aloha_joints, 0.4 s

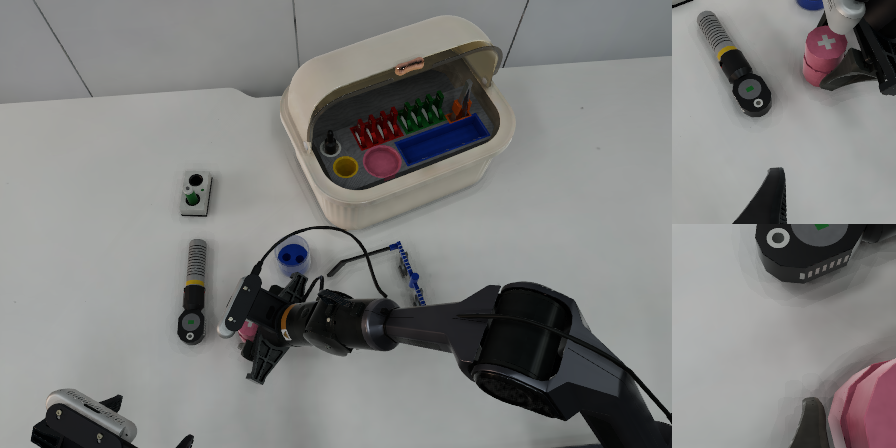R joints 58 130 -76 -1 5 -4, 265 139 31, 25 52 -82, 89 -45 -1, 61. L joints -41 9 -17 7 57 -9, 111 245 210, 59 -38 -71, -54 -84 -1, 89. Camera 9 43 896, 43 -5 -90, -11 -99 0
[-0.723, 0.160, -0.300, 0.130, 0.999, -0.154, 0.90, 1.017, 2.275, -1.328, -0.015, 0.095, -0.077, 0.61]

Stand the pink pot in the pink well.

[-0.723, 0.160, -0.300, 0.130, 0.999, -0.154, 0.91, 1.017, 2.278, -1.353, -0.078, 0.133, -0.023, 0.56]
